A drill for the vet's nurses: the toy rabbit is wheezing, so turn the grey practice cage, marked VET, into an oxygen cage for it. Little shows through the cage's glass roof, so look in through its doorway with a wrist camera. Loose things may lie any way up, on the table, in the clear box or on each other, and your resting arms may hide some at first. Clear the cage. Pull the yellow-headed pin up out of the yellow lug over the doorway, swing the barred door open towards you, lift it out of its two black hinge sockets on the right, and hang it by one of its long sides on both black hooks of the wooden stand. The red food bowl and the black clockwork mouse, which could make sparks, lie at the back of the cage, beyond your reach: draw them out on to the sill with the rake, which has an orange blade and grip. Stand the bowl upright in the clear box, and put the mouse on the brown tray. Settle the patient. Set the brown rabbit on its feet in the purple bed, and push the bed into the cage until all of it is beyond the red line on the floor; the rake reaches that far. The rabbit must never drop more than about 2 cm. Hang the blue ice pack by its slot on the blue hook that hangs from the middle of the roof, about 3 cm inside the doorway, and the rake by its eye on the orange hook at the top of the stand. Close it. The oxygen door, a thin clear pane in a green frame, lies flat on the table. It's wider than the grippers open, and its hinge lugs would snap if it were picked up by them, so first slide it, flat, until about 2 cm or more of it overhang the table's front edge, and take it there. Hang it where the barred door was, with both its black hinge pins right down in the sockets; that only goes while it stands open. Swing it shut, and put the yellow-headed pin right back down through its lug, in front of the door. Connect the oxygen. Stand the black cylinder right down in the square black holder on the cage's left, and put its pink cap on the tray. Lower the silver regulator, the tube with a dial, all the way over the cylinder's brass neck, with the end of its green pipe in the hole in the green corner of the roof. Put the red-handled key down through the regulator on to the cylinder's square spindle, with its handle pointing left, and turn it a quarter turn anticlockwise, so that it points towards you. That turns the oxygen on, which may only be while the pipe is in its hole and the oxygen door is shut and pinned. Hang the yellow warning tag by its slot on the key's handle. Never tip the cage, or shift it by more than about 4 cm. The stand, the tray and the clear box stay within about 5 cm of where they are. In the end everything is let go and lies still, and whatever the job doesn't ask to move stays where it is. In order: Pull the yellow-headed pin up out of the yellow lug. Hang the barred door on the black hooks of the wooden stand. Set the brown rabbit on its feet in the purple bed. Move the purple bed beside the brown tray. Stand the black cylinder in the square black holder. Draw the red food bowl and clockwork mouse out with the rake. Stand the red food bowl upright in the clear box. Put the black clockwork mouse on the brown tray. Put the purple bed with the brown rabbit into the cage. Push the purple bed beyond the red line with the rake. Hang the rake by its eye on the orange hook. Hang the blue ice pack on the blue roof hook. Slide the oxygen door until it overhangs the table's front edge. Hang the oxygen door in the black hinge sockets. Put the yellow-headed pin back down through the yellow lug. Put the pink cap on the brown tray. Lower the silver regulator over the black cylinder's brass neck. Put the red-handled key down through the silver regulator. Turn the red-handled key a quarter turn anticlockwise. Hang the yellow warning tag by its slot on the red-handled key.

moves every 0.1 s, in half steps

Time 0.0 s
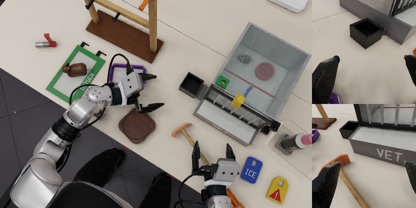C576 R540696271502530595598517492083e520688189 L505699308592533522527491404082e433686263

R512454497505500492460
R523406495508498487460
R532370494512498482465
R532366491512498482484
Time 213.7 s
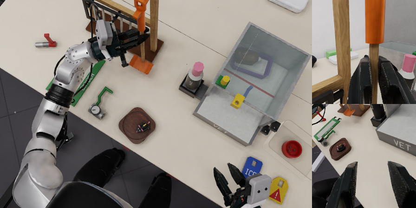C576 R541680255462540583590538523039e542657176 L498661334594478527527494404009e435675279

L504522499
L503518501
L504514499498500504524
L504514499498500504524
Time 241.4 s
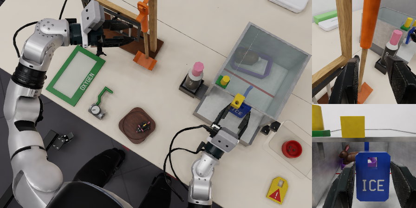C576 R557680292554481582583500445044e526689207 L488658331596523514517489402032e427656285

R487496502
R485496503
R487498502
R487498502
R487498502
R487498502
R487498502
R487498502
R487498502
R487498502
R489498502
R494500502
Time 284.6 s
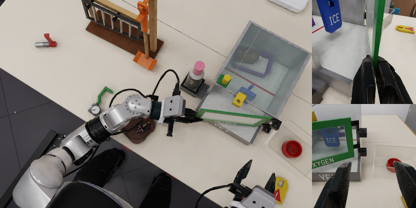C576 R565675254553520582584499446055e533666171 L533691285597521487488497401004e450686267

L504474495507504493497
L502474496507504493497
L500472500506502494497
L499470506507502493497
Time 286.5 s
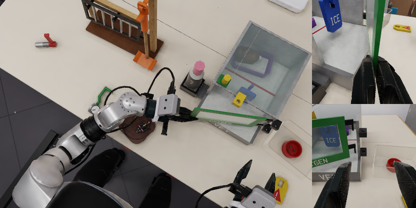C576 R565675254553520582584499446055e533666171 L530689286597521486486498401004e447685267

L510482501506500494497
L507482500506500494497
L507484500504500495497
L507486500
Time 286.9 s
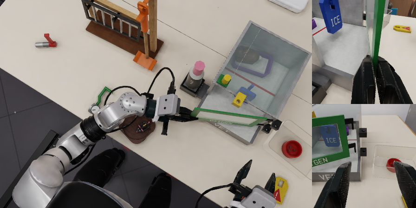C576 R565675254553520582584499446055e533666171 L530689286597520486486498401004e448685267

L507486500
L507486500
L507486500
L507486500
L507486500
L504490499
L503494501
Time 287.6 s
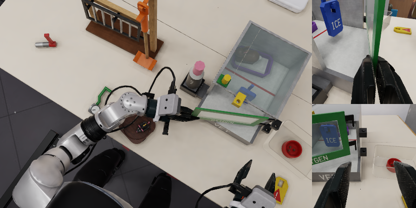C576 R565675254553520582584499446055e533666171 L531688286597519486486499401004e448685267

L503494501
L503496501
L502496499
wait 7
L506500498
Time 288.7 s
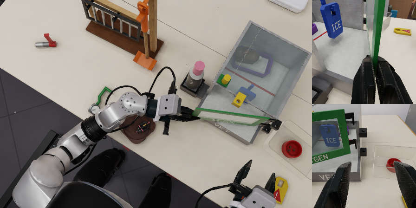C576 R565675254553520582584499446055e533666171 L531687286597518486486500401004e448685267

L512500497
L512500497
L513506494
L513506494
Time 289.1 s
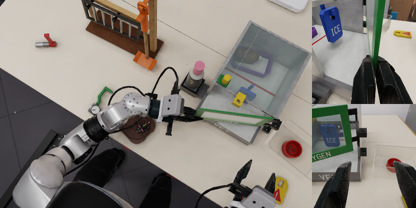C576 R565675254553520582584499446055e533666171 L533686285598517486486500401004e450685267

L513506494
L513506494
L514506493
L513506494
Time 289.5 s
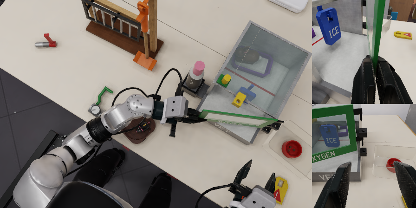C576 R565675254553520582584499446055e533666171 L535686284597518486486500401004e451685267

L507512496
L503518498
L501514497
L501510497
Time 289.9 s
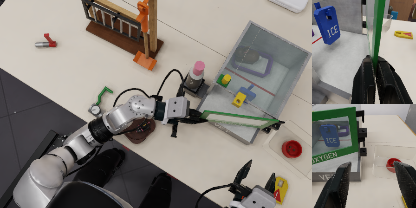C576 R565675254553520582584499446055e533666171 L536687284597518486486500401004e452685267

L499508498
L499508498
L499508498
L499508498
L499508498
L501506497
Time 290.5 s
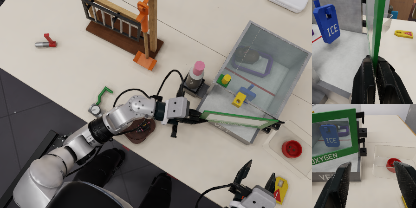C576 R565675254553520582584499446055e533666171 L536687284597518486486500401004e452685267

L499504498
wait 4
L499506498502500503497
L499510498
L499512498
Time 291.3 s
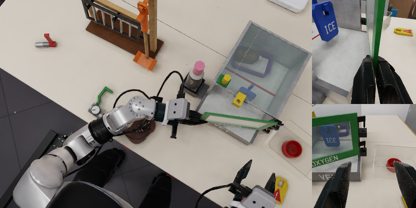C576 R565675254553520582584499446055e533666171 L536689283597519486486500401004e452685267

L498514501
L498516501
L498516501
L500516500
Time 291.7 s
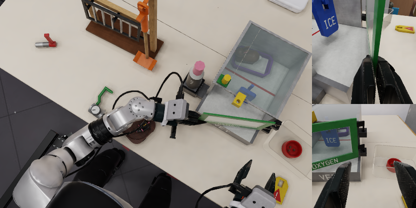C576 R565675254553520582584499446055e533666171 L535691284597520487486501401004e451686266

L500516500
L502518499
L502518499
L502512499
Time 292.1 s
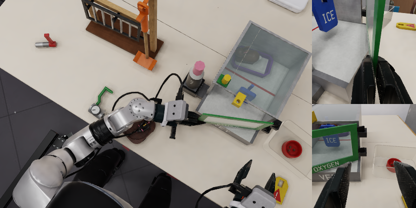C576 R565675254553520582584499446055e533666171 L535694284597520487486501401004e451686266

L502506499
hold
hold
hold
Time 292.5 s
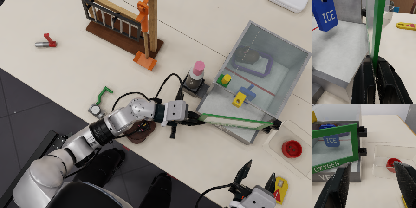C576 R565675254553520582584499446055e533666171 L536694284597519487486501401004e451686266

hold
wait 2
L500502500500500500516
L500502500500500500516
L500502500500500500512
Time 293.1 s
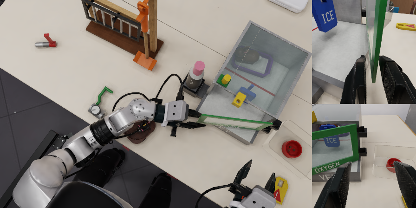C576 R565675254553520582584499446055e533666171 L536694284597519487486501401017e451686265

hold
hold
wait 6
R475512514504496499460 L481498503
R451524527508490497460 L464494507
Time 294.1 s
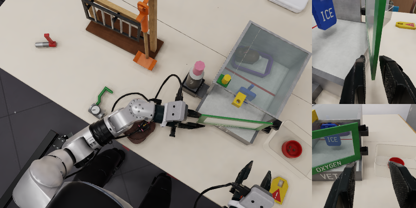C576 R563676255552520583585501447032e532668171 L534695284597520486486501401018e450686265

R433530537511484495460 L455488508
R428534540512482492478 L449478514501494497500
R425534539512482492494 L443474518499488498500
R427534538512482492500 L439472521499484498500
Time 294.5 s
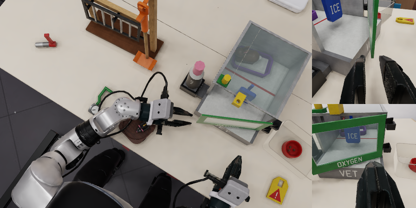C576 R552682262545512588589502454000e528676174 L525694286597522490490501401018e443687264

R424534540512480492500 L443472526499478496500
R422534541512480492500 L446472528499474496500
R421532540512480492500 L449472531501470497500
R426532548510482493500 L442470536501466497500
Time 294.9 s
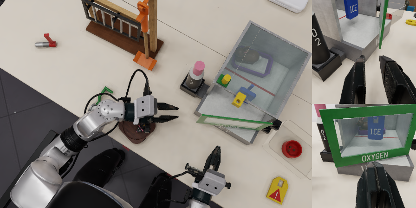C576 R541688268537504593593501463000e523682179 L515690290598521505505501400018e436688260

R433528558510482493500 L433472539501462497500
R451520546507486496500 L449478531501472497500
R473512546503490498500 L473484518502486499500
R491502552 L490492507
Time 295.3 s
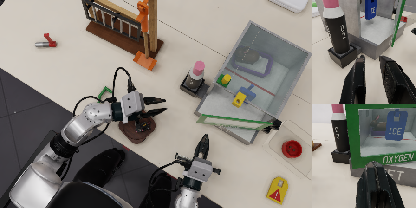C576 R536690277532499595595500468000e522687186 L508687294596520519519501402018e432689256

R497500564 L495498503
R499506565 L495498503
R498508556 L497498502
R497508547 L497498502
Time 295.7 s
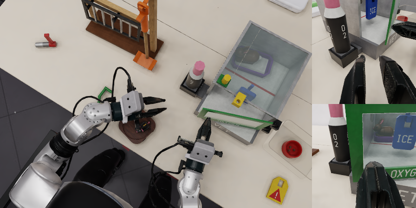C576 R537690287532499595595499468000e523689197 L508687294596520519519501402018e432689256

R499504542 L496498501
R501500542 L497498502
R504498538 L497498502
R503498534 L497498502
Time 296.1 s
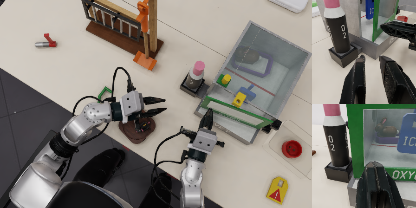C576 R539691294532500595595499468000e524690203 L508687294596520519519501402018e432689256

R501498531 L497498502
R500496526 L497498502
R498494523 L497498502
R495490518
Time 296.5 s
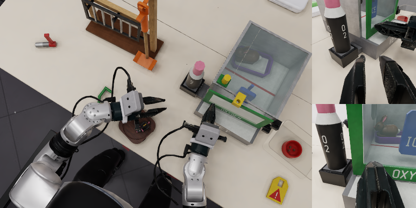C576 R541692297532501595595499468000e525690206 L508687294596520519519501402018e432689256

R495490518
R496488519
R495488522
R494488516
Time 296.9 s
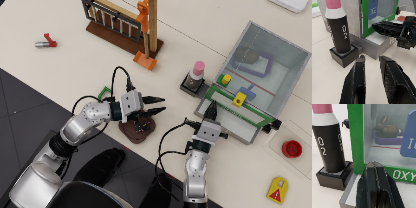C576 R542692299532501595595499468000e525689208 L508687295596520519519501402018e432689256

R490488511
R489486509
R489486509
R489486509
R488486508
R488486508
R488486508
R488486508
R488486508
R488486508
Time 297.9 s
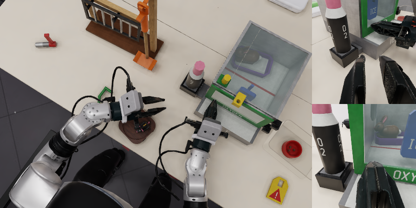C576 R542692300532501595595500468000e525689209 L508687295596520519519501402018e432689256

R490488507
R492492505
R493496504
R497498502
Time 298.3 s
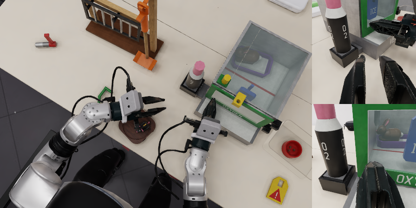C576 R541691300531500595595500469000e525689209 L508687295596520519519501402018e432689256

hold
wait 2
R484496479500500500534
R473494458500502500534
R465460446500512500524
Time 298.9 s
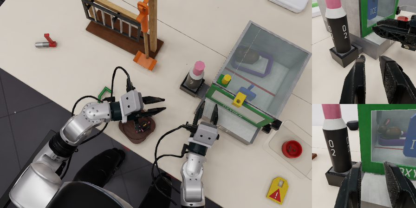C576 R538690296532500595595502468030e524690207 L508687295596520519519501402018e432689256

R466426451499522498505
R484404482499528498500
R505406508496530498500
R521434525496524498500
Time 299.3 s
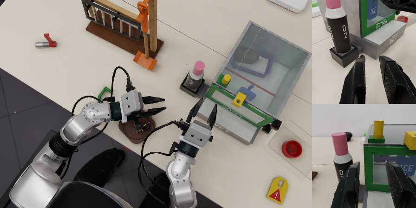C576 R535672295545497589589502455033e522690211 L508687295596520519519501402018e432689256

R529464526493518500500
R530480528493516500500
R529480534493514500500
R520492520494510502500
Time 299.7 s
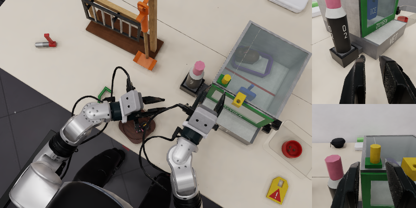C576 R539665300552497585585501448033e522687222 L508687295596520519519501402018e432689256

R514504507494506502500
R509510499
R504508499
R503506501
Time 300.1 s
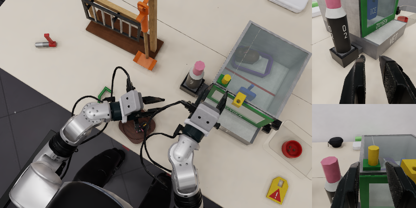C576 R540666301553499585585501447033e522687223 L508687295596520519519501402018e432689256

R503506501
R503506501
R503504501
R503504501
R502504499
R502504499
R503504501
R503504501
R503504501
R502504499
R502504499
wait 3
R513502516
R521500532
R529500541
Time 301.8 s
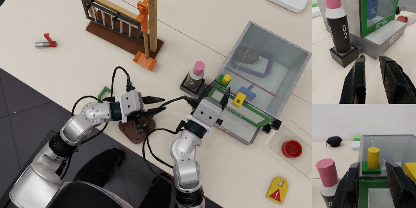C576 R543666304554500584584500446033e523685225 L508687295596520519519501402018e432689256

R529500541
R525502534
R521500529
R514500517
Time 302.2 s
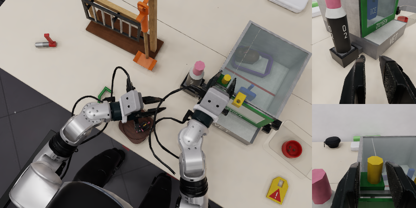C576 R547667309554501584584500446033e524683228 L508687295596520519519501402018e432689256

R507496507
R503494501502498499467
R501492502502498499467
R503492501502500499473
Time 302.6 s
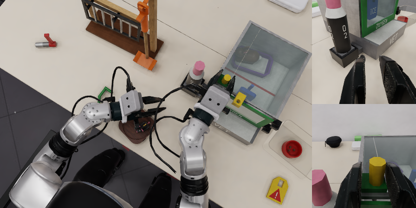C576 R546667310553501585585500447028e525682229 L508687295596520519519501402018e432689256

R504492499502502499473
R504492499502502499473
R503468501
R504444499
R504422499
R503400498511500498490
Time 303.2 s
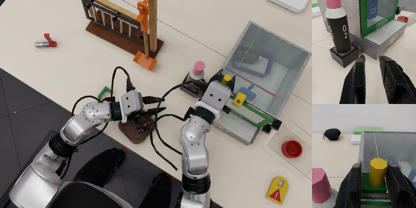C576 R547663310553506585585498447022e525680232 L508687295596520519519501402018e432689256

R510386486519502497490
R511438476503500501485
R523472461498500501485
R528480455499502498485
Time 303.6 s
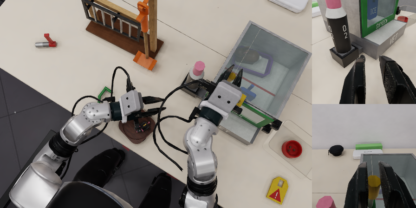C576 R549650306552501585585501448015e528676235 L508687295596520519519501402018e432689256

R500500500500500500490
R500500500500500500490
hold
R503494493
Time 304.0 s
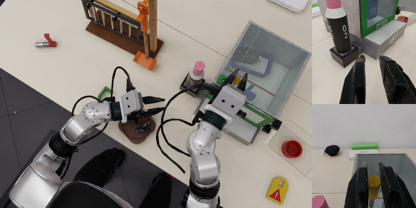C576 R550650305553501585585500447015e529676234 L508687295596520519519501402018e432689256

hold
hold
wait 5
R502482499
R502466499
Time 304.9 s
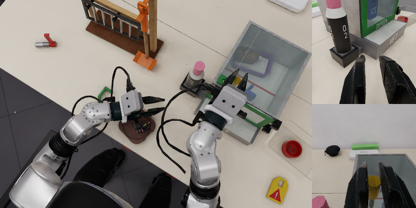C576 R550649305553501585585500447015e529676234 L508687295596520519519501402018e432689256

R508468487
R514482477
R512490475
R512496478
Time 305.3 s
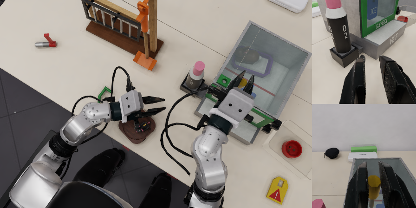C576 R552645302553500585585500447015e530674235 L508687295596520519519501402018e432689256

R509500480
R510502482
R506502484
R509502485
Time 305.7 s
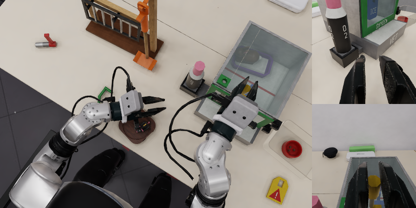C576 R553645298553500584584501446015e531675234 L508687295596520519519501402018e432689256

R507502486
R507502488
R503504493
R502502496
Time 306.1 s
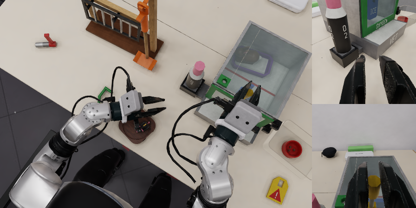C576 R554645296554500584584501446015e532675232 L508687295596520519519501402018e432689256

hold
hold
hold
hold
R498502504493490497490
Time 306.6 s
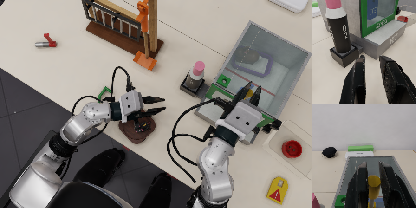C576 R554645296553500585585500447015e533675232 L508687295596520519519501402018e432689256

R497504507490480495490
R498504508485474495490
R498504511486472497490
R496502512486470497490
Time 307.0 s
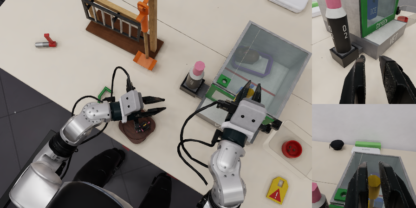C576 R554646297540506591592493461015e538672230 L508687295596520519519501402018e432689256

R497502509486470497490
R497500507492480498490
R498498504498492501490
R498496504
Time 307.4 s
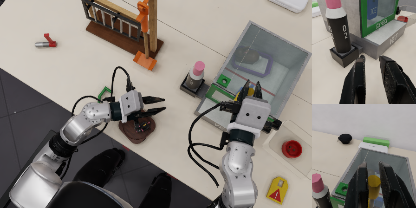C576 R554647298530511595595490471015e542669227 L508687295596520519519501402018e432689256

R501496502
R501496502
R503496501
R501496502
R501496502
R503496501
R501496502
R501496502
R503496501
R501496502
R501496502
R501496502
R501496502
R501496502
R501496502
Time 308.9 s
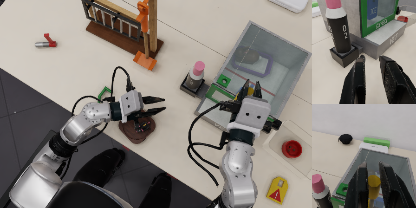C576 R553647298530511595595491471015e542669227 L508687295596520519519501402018e432689256

hold
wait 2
R499500496
R496502493504500499490
R497502495
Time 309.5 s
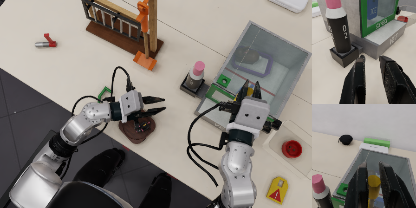C576 R553647298530510595595491471015e542670227 L508687295596520519519501402018e432689256

hold
R502504499
R502514499
R503516498
